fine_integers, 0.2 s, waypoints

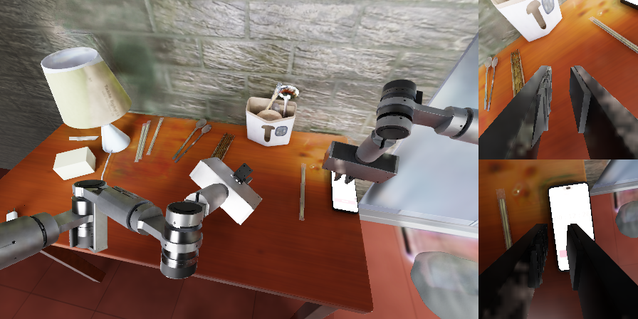R 605 -233 91, 37 -7 -93, -24 -97 -2, 19. L 533 47 142, 73 -19 -66, -51 -79 -34, 18. Base. Head 6 48. Camera 174 4 621, 66 9 -74, 12 -99 -2
60547,-23350,9118,30346,-3831,5992,1891,53325,4725,14182,-26066,9867,-12532,1815,0,0,0,1046,8375

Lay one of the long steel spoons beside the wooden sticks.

58390,-29037,10118,29834,-5478,5316,1823,53237,4651,14222,-26144,9820,-12480,1693,0,0,-12,1018,8359
